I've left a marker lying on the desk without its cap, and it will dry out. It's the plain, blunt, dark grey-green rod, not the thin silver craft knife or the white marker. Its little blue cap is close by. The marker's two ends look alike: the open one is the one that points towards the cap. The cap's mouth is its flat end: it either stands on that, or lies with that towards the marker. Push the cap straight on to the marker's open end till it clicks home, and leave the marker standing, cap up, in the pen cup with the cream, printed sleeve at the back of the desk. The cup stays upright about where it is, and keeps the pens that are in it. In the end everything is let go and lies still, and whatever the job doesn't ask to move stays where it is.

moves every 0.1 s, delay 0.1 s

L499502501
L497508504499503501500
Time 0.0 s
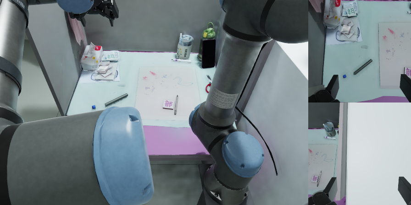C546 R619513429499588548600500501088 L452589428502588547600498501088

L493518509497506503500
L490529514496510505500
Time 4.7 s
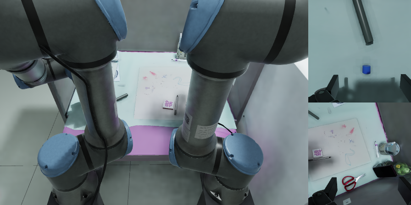C546 R537575473476594524519481596088 L429680427513599505536500407088

R403631523490467509500
R374665496488460511500
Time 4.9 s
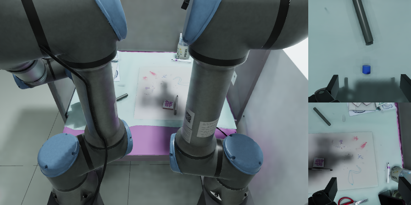C546 R524592477469594516505485599088 L429680427513599505536500407088

R386649491489464510500
R390645456489466511500
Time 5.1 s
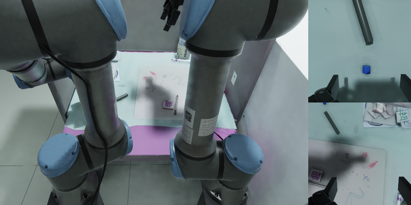C546 R495630475459591494474495596088 L429680427513599505536500407088

R442577469494482506500
R408627431490471510500
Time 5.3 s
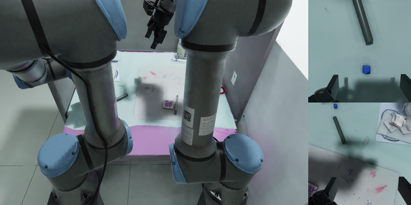C546 R481650467456588483460498591088 L429680427513599505536500407088

R428605426492475509500
R437593430492478508500
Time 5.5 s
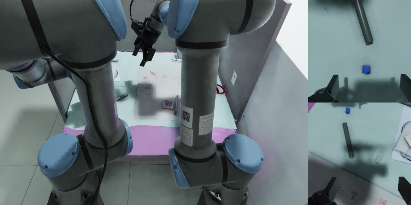C546 R468668455455585472447499585088 L429680427513599505536500407088

R470546459496489504500
R491515486499496501500
